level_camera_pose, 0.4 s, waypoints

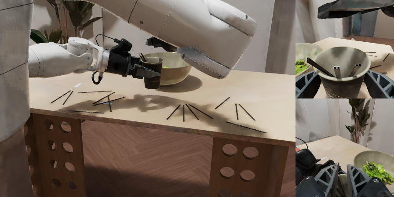R 11 253 1080, -54 29 79, 83 1 56, 15. L 21 346 1071, 95 25 16, 16 0 -99, 63. Camera 450, 0 38 92, 100 0 0
R503563520446529579583501556015 L505587518595525516516500401063

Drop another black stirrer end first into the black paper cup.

R517562514455556569584501554016 L505587518595525516517500401053
